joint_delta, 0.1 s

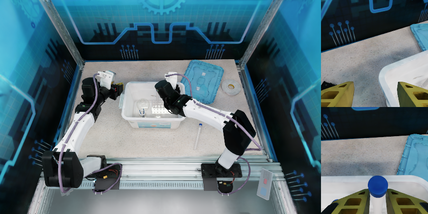R joints 48 97 72 -11 42 28, 392 -40 219, 90 -1 -44, -2 -100 -2, 14. L joints -3 68 47 -2 21 8, 380 225 251, 85 -39 -36, -42 -91 0, 43. Camera -165 2 959, 50 0 -87, 0 -100 0

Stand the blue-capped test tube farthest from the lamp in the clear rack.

R505525464592511490494 L500500500500500500499
